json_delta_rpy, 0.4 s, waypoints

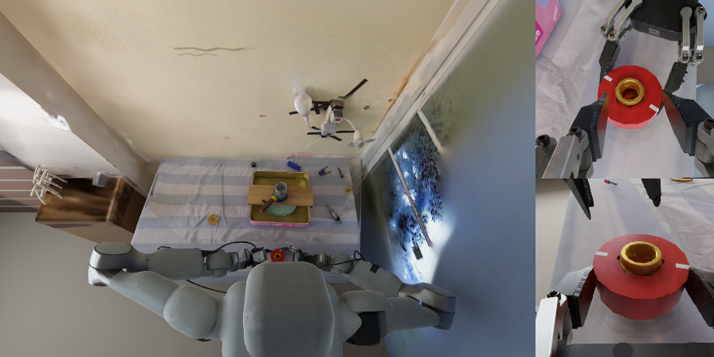R 233 -3 25, 18 92 -36, 98 -19 2, 68. L 223 20 75, 18 -68 -71, -97 -26 0, 43. Camera 36 25 1293, 43 1 -90, 0 -100 -1

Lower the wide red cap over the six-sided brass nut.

{"right": {"position": {"x": -4.8, "y": 0.4, "z": -6.7}, "rotation": {"roll": 2.0, "pitch": 0.0, "yaw": 4.6}, "grip": 0.53}, "left": {"position": {"x": 0.2, "y": -0.1, "z": 0.2}, "rotation": {"roll": -0.1, "pitch": 0.0, "yaw": 0.0}, "grip": 0.42}}
